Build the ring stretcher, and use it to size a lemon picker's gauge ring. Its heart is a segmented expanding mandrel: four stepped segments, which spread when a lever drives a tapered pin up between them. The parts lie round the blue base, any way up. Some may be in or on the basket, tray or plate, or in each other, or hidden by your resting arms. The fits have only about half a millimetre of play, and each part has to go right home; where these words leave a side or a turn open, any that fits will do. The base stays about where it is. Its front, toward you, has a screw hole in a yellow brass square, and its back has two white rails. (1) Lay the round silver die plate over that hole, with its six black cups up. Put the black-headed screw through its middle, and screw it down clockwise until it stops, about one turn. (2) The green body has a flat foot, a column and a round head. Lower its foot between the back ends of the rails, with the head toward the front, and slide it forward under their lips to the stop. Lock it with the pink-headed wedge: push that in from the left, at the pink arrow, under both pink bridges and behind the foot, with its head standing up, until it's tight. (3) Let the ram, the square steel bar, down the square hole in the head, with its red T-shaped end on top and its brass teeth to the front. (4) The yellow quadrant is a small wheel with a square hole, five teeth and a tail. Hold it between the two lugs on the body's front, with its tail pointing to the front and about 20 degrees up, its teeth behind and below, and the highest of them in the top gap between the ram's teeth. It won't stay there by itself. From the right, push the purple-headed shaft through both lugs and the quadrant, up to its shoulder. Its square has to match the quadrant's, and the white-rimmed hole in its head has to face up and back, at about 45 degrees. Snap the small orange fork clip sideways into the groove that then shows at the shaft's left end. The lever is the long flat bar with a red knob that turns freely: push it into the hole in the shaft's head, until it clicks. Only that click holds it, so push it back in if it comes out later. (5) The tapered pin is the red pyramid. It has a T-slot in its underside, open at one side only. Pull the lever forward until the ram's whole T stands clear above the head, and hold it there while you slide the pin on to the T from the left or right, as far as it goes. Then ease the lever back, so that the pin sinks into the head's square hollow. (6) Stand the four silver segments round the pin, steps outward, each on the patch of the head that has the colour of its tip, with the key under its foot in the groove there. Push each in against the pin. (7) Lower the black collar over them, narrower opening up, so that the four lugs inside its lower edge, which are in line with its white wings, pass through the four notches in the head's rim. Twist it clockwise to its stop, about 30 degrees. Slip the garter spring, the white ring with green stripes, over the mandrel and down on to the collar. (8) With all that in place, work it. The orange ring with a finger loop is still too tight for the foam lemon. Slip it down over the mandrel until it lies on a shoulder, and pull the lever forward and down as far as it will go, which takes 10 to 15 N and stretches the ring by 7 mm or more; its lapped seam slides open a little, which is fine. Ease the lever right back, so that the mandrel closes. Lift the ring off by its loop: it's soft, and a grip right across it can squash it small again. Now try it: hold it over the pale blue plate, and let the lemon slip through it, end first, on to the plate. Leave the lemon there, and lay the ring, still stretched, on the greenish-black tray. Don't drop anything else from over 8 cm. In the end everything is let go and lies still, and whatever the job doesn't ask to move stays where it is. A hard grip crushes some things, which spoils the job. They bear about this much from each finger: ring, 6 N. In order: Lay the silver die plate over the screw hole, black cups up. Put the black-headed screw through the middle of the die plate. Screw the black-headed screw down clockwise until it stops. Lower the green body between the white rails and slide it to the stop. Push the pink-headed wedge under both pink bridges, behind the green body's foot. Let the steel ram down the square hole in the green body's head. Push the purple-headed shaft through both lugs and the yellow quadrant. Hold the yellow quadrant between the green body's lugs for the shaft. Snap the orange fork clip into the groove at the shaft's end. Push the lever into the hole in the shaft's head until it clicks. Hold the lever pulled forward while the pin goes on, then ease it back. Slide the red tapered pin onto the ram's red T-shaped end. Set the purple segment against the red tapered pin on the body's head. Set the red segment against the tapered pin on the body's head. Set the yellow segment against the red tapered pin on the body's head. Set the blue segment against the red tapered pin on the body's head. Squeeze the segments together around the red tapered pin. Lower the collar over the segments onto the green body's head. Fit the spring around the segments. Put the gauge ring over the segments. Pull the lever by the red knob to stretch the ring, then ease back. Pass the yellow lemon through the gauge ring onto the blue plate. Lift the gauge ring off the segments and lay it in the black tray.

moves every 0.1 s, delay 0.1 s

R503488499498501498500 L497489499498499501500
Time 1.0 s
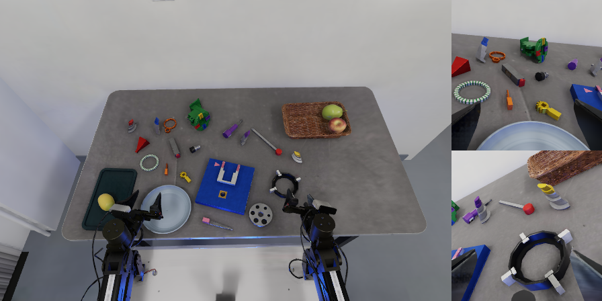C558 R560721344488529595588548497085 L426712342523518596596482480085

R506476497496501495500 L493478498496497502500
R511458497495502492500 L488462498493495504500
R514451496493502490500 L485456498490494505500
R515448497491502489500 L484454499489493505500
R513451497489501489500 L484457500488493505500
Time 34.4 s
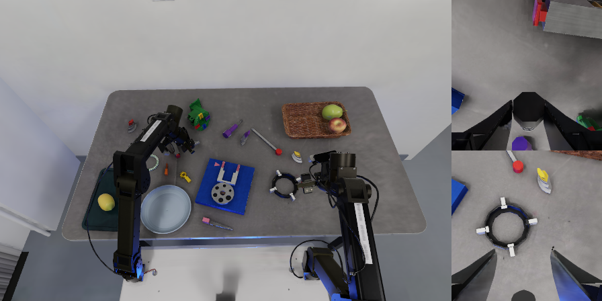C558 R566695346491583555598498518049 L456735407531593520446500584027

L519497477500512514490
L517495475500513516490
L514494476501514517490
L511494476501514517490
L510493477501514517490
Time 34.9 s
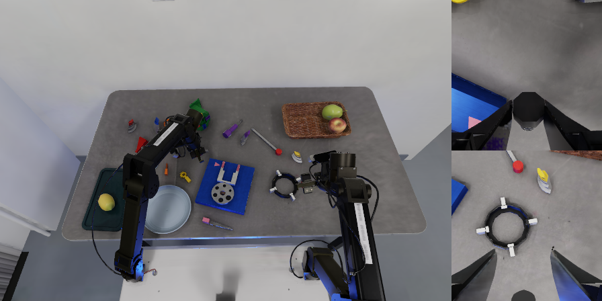C558 R566695346491583555598498518049 L466734396513598515465490593027

L509491478501514517490
L507490478501515517490
L506488478502515517490
L506487479502515517490
L505485480503515517490
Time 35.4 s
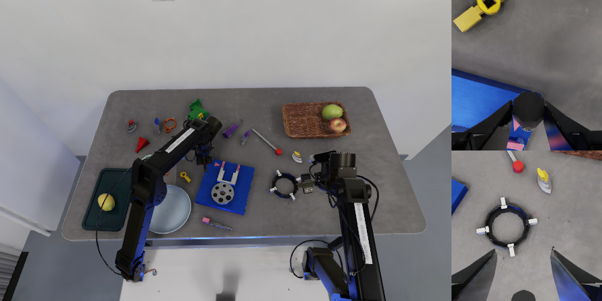C558 R566695346491583555598498518049 L471729386492598517490483598027

L504485480503515517490
L503488481503515517490
L503491483503515517490
L504497484503515516490
L504502484503515516490
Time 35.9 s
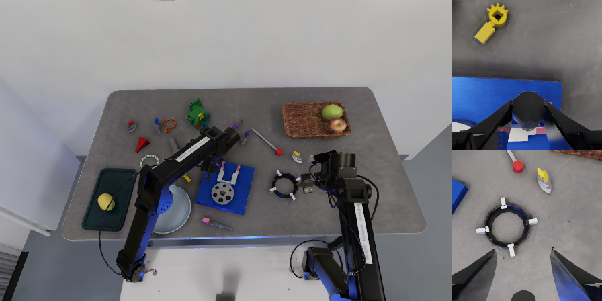C558 R566695346491583555598498518049 L476724376473593525518479596027

L505503485504516516490
L506502487505516516490
L507500488506516516490
L506500488506515516490
L506499488506515516490
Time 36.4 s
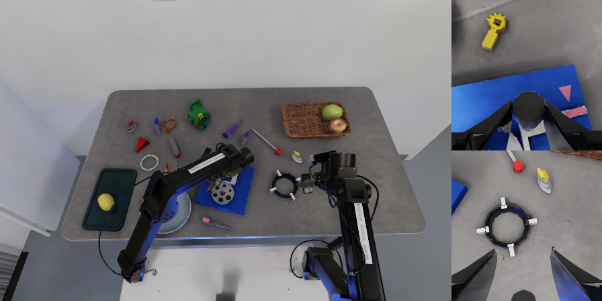C558 R566695346491583555598498518049 L480726368460583538546482587027

L506498488506516515490
L507497488506516515490
L508496488507516515490
L508495488508516515490
L508495487508515515490
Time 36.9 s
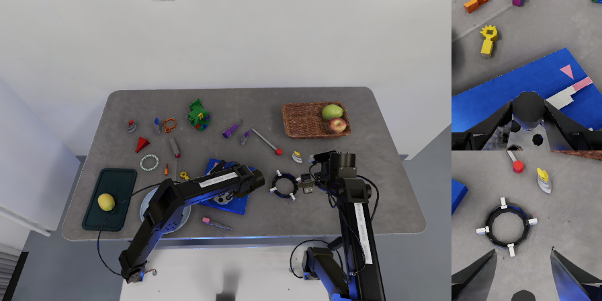C558 R566695346491583555598498518049 L484726361455570555569488571027

L507494488507514513490
L506494490506512512490
L505495493506510510490
L503498496505508508490
L502502497504506506490
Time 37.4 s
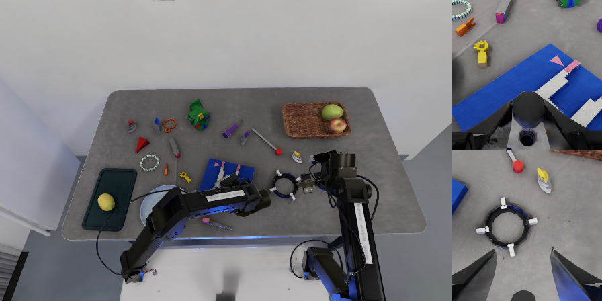C558 R566695346491583555598498518049 L488725355456557570583496556027

L502502498503505504490
L502501499503504504490
L501502500502502503490
L500503501
L500504501
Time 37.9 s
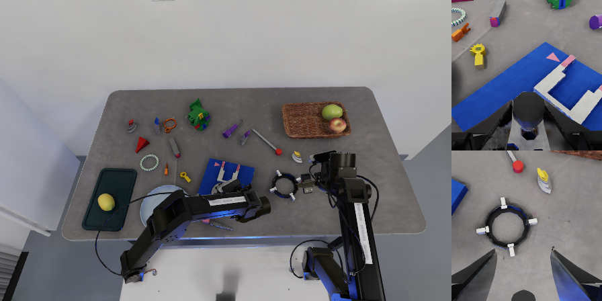C558 R566695346491583555598498518049 L488727354457553573586498551027

L500502501
hold
hold
hold
R497500501498496500500
R493500502497492499500
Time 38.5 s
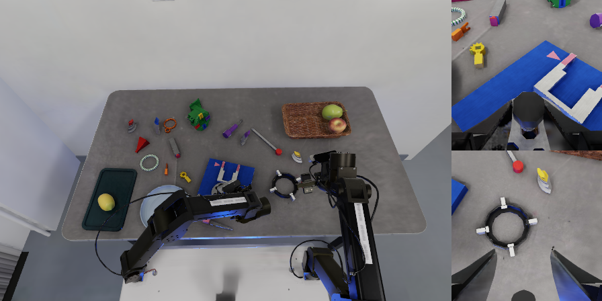C558 R566695346491583555598498518049 L488728354457552574586499551027

R488501504496485499506
R484501505496481499506
R482501505496479499508
R481501504496478499505
R481501504496478500508
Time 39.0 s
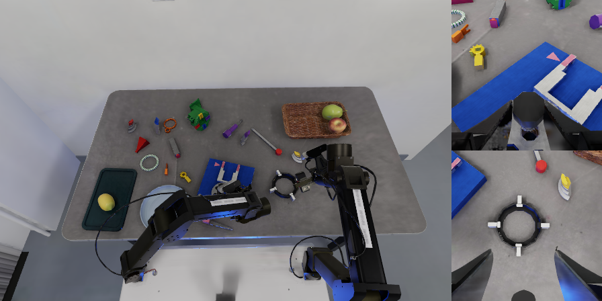C558 R561695348481586547591498540057 L488728354457552574586499551027

R480501504496477501505
R480501504496477501507
R480501503497477501505
R480501503497478502508
R479501503497478503506
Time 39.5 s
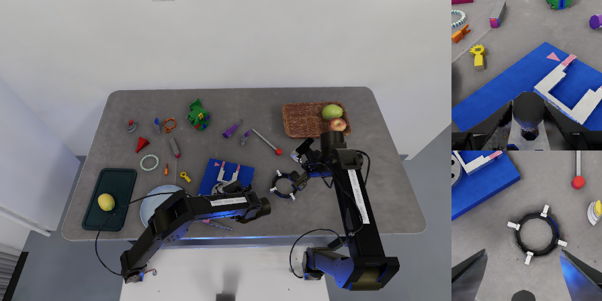C558 R553696351468589534573501568068 L488728354457552574586499551027

R479501502498477504508
R479501502498477504505
R479500502499477505507
R478501502499478505505
R478501501499478506507
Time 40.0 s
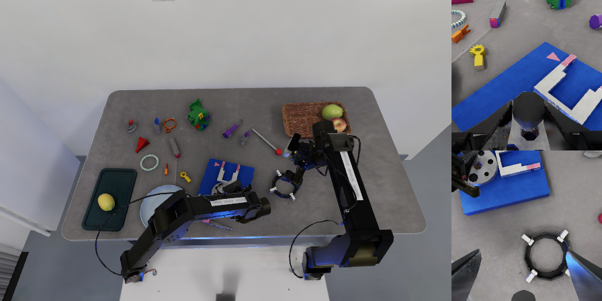C558 R545696354455587519546505588079 L488728354457552574586499551027

R478501501499478506500
R478501501499478507500
R477501501499478508500
R477501501500479509500
R477501500500479510500
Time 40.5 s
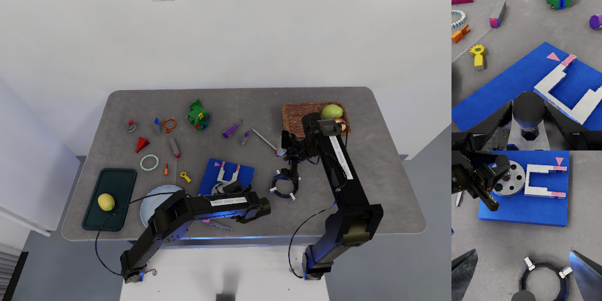C558 R536696357445583504515506599084 L488728354457552574586499551027

R478501501500480510500
R480501500500482510500
R484501498499486508500
R487500498499489507500
R488500498499491506500
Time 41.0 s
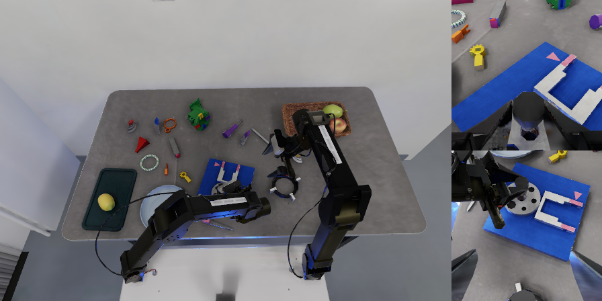C558 R529697359437577490488503599084 L488728354457552574586499551027

R488500497499492506500
R488500497498492506500
R490501497498494505500
R491501497498495505500
R492500497498495505500
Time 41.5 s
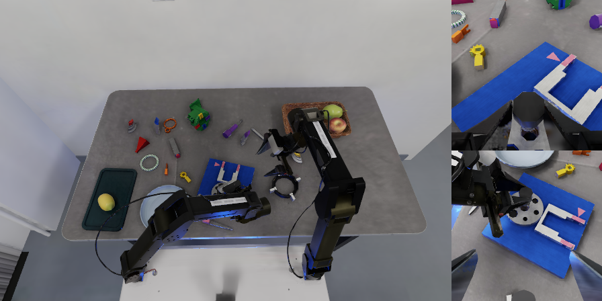C558 R525697360434573485477500597084 L488728354457552574586499551027

R493500497497496504500
R495500496497498503500
R496500496497499502500
R497500496497499502500
R497500496497499502500
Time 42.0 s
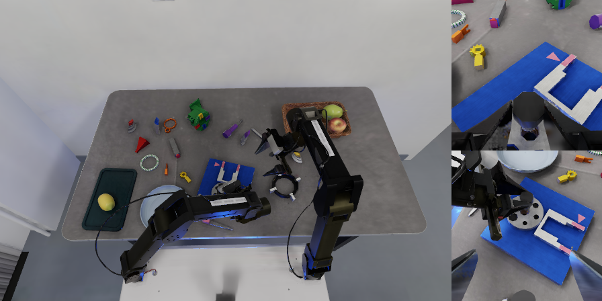C558 R524697360432572483474498596084 L488728354457552574586499551027

R497500496496500502500
R497500496496500502500
R497500496496500502500
R497500496496500502500
R497500496496500502500
R497500497497500502500
R498500498
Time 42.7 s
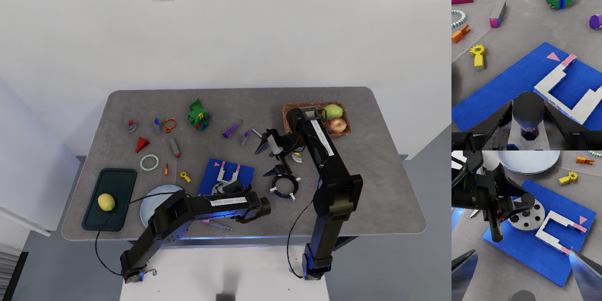C558 R524697360432571482473500596084 L488728354457552574586499551027

R498500498
R498500498
R498500498
R498500498
R498500498
R498500498
R498500498
hold
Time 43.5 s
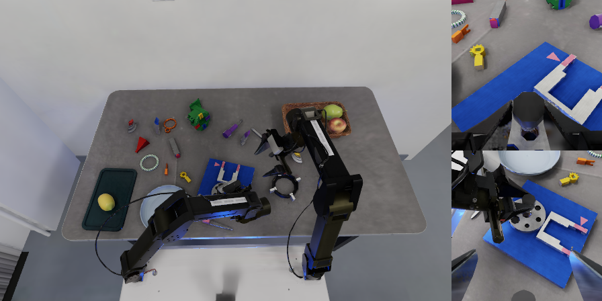C558 R524697359432570481474500596084 L488728354457552574586499551027

hold
hold
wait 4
L500502500
L501505499
L501506499
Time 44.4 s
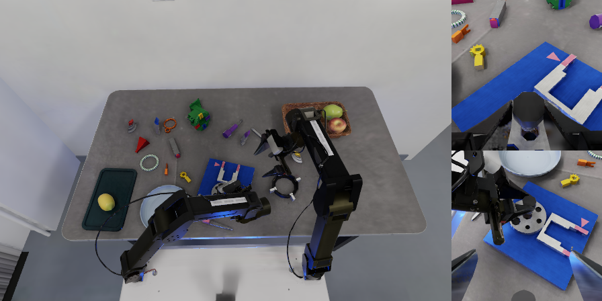C558 R523697359431570481473500596084 L488728354457552574586500551027

L501505499
L501503500
hold
hold
hold
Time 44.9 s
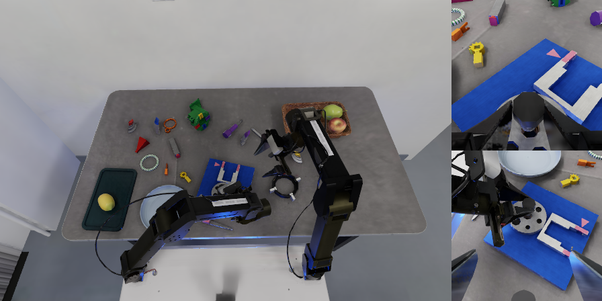C558 R523697359431570481473500596084 L489729354457552574586500551027

hold
hold
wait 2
L500503500500501501490
L501505500
L501507500
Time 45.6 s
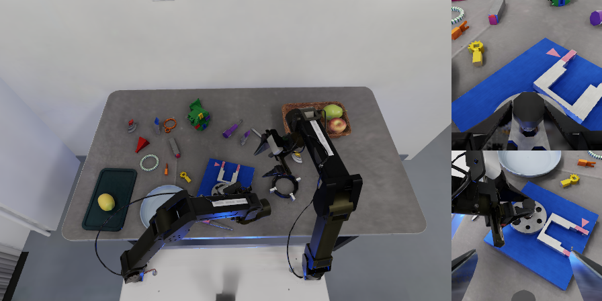C558 R523697359431570481473500596084 L489730354457552574586499551027

L501507499
L501506499
L501508499500500499490
L500509499
L500508499
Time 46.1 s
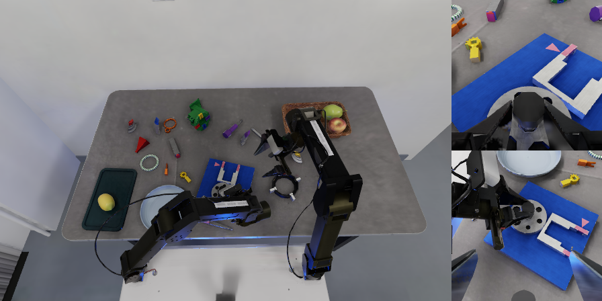C558 R523697359431570481473500596084 L489733353457551575587500550027

L500507499
L500506499
L500505499
L501505499
L501505499
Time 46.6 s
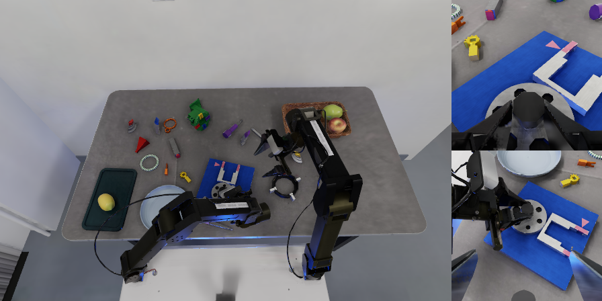C558 R523697359431570481473500596084 L489734353458550576587500549027

L501505499
L501505499
L501505499
L501505499
L500500500500500500490
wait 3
L500501500500500500525
L500500500500500500525
L500500500500500500521
hold
hold
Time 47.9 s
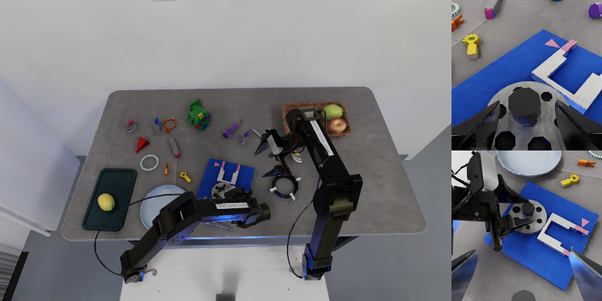C558 R523697359431570481473500596084 L489735353458550576587499549050

L499498500
L499498500
hold
hold
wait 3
R505500499499504497500 L503495495
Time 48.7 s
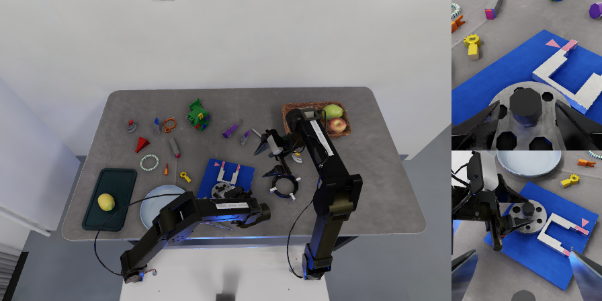C558 R523697359431570481473500596084 L489735353457550576587500549050

R509499498498507495500 L506492489
R516499498498513492500 L507485485498498498500
R520500498497517490500 L505482484496496497500
R522500498497519489500 L497477491492492494500
R522501499498520490500 L491474497490489492500
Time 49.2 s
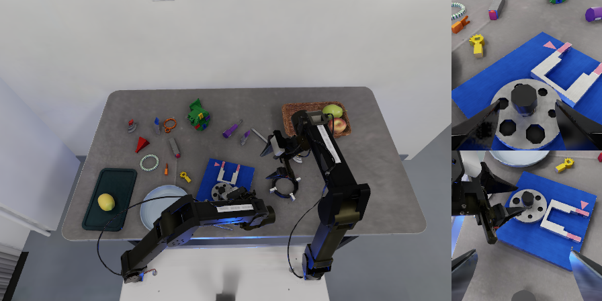C558 R528696357435575488489505599084 L492728349457553573586498552050

R522502499498521490500 L488481501489486489500
R522501499499521491500 L488492501488486489500
R522501499499522492500 L490503499487487489500
R522501499499522492500 L493506499488488488500
R521501500499522493500 L496506500488488487500
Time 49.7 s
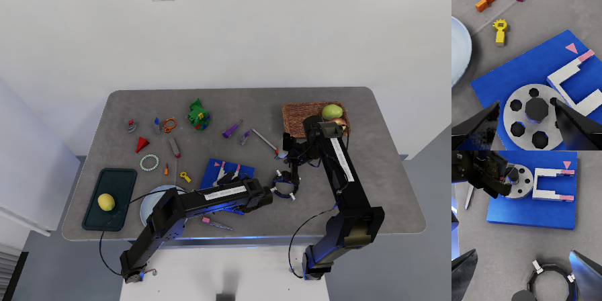C558 R538696353444583504520509598084 L487723349454571553572495569050

R521501500500522493500 L499506500489487486500
R521500500501522494500 L500504500489487485500
R521500500501523495500 L502503500490488485500
R521500501502523496500 L504501501490488484500
R521500501502523496500 L505501501490489484500
